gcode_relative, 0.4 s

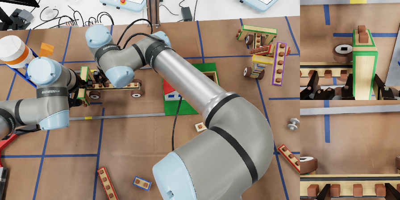R 610 180 69, 0 6 -100, 2 -100 -6, 77. L 580 306 118, 34 7 -94, -3 100 7, 31. Camera 192 -19 828, 41 5 -91, 0 -100 -5

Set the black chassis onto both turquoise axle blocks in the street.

T1 G91 G1 X0.0 Y0.0 Z0.0 A0.0 B0.0 C0.0 S37.2
T2 G91 G1 X-0.1 Y-0.1 Z-4.6 A-0.4 B-0.4 C0.0 S0.4
